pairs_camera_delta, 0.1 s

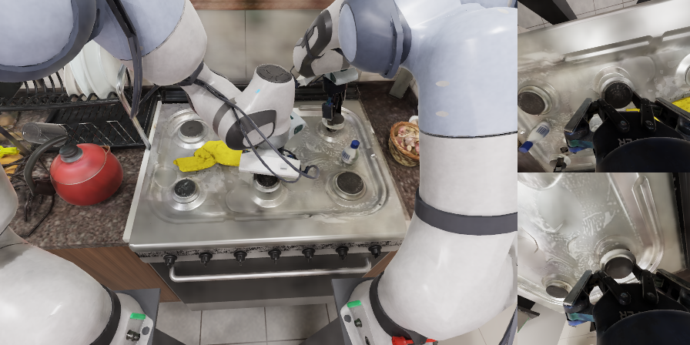R 261 -189 971, 18 69 70, 51 -67 53, 63. L 23 14 802, -2 58 81, -99 -11 6, 63. Camera 719, 3 -59 -80

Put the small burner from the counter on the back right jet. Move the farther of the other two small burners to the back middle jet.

R: position x=+0 y=+2 z=+1 rotation rx=+0.7 ry=+1.3 rz=-0.2 grip=-40 | L: position x=+6 y=+6 z=+10 rotation rx=-0.8 ry=-0.3 rz=+0.0 grip=-41
